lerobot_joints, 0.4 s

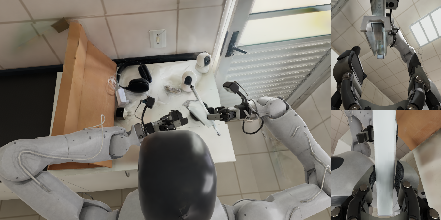R joints 19 -16 -12 -99 78 -38 67, 359 -155 309, -12 99 3, 60 9 -79, 32. L joints 120 55 -124 -132 -67 -38 26, 343 -59 336, 30 -95 7, -55 -12 83, 75. Camera 3 6 1107, 44 0 -90, -4 -100 -2
{"right_j1.pos": 18.5, "right_j2.pos": -16.0, "right_j3.pos": -11.9, "right_j4.pos": -99.1, "right_j5.pos": 78.3, "right_j6.pos": -37.6, "right_j7.pos": 67.3, "right_grip.pos": 27, "left_j1.pos": 119.9, "left_j2.pos": 54.7, "left_j3.pos": -124.2, "left_j4.pos": -131.8, "left_j5.pos": -67.5, "left_j6.pos": -37.6, "left_j7.pos": 25.8, "left_grip.pos": 62}

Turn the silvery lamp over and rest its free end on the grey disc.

{"right_j1.pos": 22.1, "right_j2.pos": -19.8, "right_j3.pos": -10.5, "right_j4.pos": -95.4, "right_j5.pos": 71.5, "right_j6.pos": -35.9, "right_j7.pos": 69.6, "right_grip.pos": 0, "left_j1.pos": 110.5, "left_j2.pos": 45.1, "left_j3.pos": -120.9, "left_j4.pos": -138.7, "left_j5.pos": -70.4, "left_j6.pos": -34.6, "left_j7.pos": 19.1, "left_grip.pos": 62}
